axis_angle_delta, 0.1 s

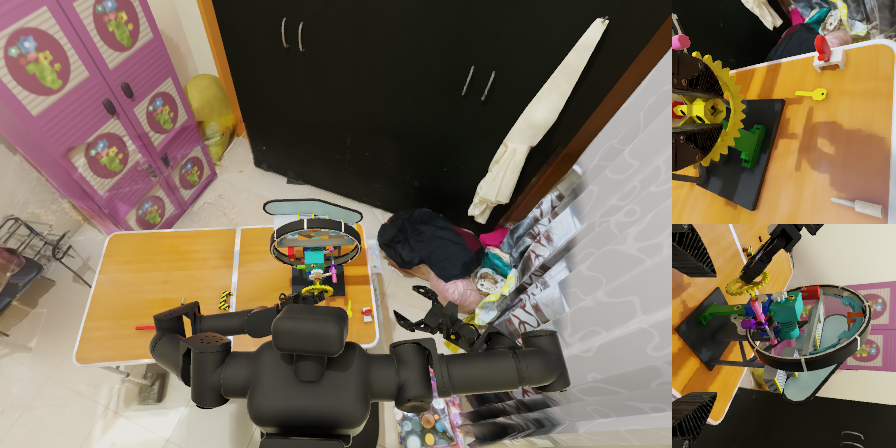R 301 -275 328, 61 75 -26, 77 -64 0, 105. L 343 13 212, 53 -30 -79, -6 92 -39, 24. Camera -142 -42 1521, 52 -1 -85, 2 -100 2

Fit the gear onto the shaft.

right gripper: 10.5
left position: 0.6 0.1 0.0; rotation: -0.19 0.68 -0.71 0.6; gripper: 0.0
